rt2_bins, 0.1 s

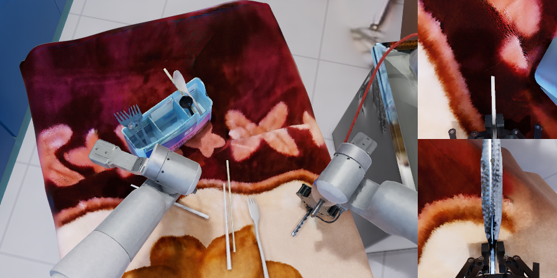R 381 -197 18, 2 -1 -100, -73 -68 -1, 9. L 470 127 18, 13 21 -97, 85 -53 0, 4. Camera 177 63 1097, 34 -6 -94, -18 -98 0

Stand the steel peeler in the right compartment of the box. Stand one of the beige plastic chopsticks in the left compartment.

0 128 128 128 129 128 128 255 128 128 128 128 128 128 255
